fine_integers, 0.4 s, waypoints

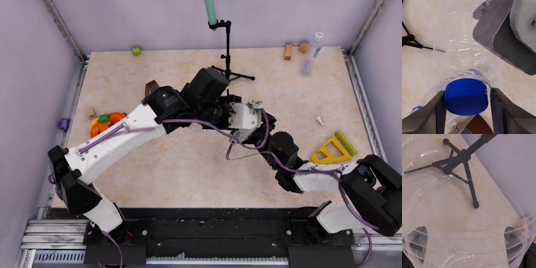R 329 -109 171, 87 49 -4, 37 -60 71, 59. L 265 -27 278, 36 -60 -72, -86 8 -50, 32. Camera -168 4 952, 48 4 -87, 1 -100 -4
32877,-10860,17116,17014,12957,20245,5878,26456,-2750,27765,17331,-22400,11385,3207

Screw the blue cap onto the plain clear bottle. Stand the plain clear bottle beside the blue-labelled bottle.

32872,-10959,16825,17179,12950,20091,1827,26506,-2651,27781,17308,-22511,11428,4892
